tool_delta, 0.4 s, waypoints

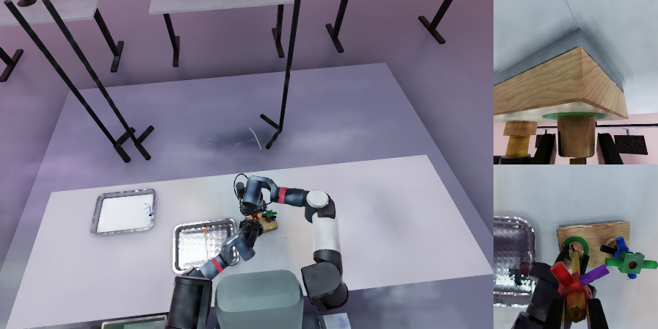R 4 1206 483, 1 100 3, 98 -2 21, 17. L 5 1351 480, 22 71 67, -95 1 30, 33. Camera 1422, -2 85 53, 100 2 0

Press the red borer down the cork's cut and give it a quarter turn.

R499501507500500500483 L500500500500500500467
